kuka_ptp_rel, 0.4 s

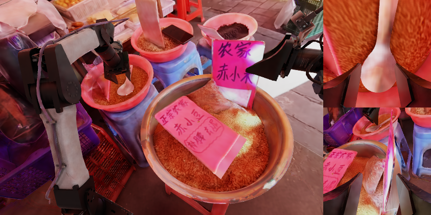R joints 15 146 115 35 -73 26, 527 5 663, 4 100 2, 93 -2 -37, 56. L joints 21 132 114 -52 -3 -8, 462 497 549, 30 17 -94, 50 -86 0, 56. Camera 67 -2 1057, 47 41 -78, 42 -88 -20

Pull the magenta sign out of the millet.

R: PTP_REL {A1 1.14, A2 1.58, A3 2.84, A4 -1.19, A5 1.06, A6 0.24}
R: GRIP(57.0)
L: PTP_REL {A1 -1.47, A2 -19.97, A3 -23.63, A4 17.76, A5 7.08, A6 10.95}
L: GRIP(56.1)
